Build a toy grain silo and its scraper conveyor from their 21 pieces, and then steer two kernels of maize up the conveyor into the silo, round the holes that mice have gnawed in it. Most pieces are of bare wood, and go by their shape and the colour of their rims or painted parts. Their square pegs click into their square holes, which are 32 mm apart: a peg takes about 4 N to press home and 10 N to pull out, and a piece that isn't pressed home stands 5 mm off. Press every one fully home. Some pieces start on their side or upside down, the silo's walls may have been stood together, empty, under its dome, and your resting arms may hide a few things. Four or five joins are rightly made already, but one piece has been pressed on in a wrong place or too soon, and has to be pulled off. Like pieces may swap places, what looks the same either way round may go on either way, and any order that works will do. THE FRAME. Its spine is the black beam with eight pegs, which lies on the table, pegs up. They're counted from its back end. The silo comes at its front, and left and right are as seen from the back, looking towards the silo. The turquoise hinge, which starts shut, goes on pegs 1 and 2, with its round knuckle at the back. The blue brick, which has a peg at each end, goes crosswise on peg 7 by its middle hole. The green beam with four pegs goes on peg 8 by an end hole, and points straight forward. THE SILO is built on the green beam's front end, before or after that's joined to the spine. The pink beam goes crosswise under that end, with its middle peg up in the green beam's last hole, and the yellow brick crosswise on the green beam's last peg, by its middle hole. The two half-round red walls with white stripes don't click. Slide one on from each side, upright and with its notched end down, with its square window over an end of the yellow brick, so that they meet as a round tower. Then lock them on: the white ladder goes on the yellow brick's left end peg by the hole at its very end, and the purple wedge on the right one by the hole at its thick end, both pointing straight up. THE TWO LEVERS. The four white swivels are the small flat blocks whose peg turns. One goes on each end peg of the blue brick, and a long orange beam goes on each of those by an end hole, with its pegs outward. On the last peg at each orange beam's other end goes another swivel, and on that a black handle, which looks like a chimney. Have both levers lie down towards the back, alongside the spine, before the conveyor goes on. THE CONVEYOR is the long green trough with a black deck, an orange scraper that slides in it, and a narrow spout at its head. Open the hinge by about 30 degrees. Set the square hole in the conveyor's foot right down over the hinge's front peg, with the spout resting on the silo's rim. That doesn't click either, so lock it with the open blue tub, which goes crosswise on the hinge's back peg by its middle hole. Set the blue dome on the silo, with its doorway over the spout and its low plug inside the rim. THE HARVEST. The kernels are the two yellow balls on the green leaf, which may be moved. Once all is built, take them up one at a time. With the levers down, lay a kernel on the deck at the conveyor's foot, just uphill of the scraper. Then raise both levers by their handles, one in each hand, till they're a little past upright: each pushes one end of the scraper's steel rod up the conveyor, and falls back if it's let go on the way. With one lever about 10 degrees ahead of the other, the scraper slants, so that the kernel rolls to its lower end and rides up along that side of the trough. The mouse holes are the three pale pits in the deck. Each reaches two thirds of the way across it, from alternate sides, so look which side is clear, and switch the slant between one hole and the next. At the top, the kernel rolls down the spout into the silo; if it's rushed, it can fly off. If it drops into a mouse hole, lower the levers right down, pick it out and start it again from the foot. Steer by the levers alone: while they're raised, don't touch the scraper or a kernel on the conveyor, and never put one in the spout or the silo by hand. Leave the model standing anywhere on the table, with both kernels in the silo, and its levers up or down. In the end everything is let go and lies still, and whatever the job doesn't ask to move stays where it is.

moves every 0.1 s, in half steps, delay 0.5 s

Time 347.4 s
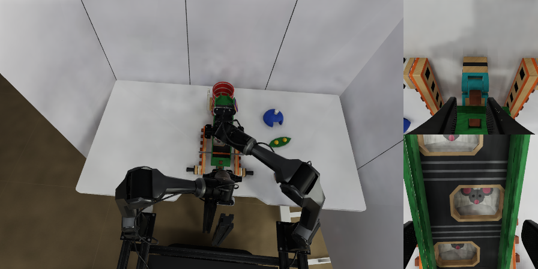C560 R526710374506585552600497493098 L524727337504583556400501505026

R665558452468582526500 L498496496
R659570445468590528500 L498498498
R646576432468600530500
R639580422468606530500
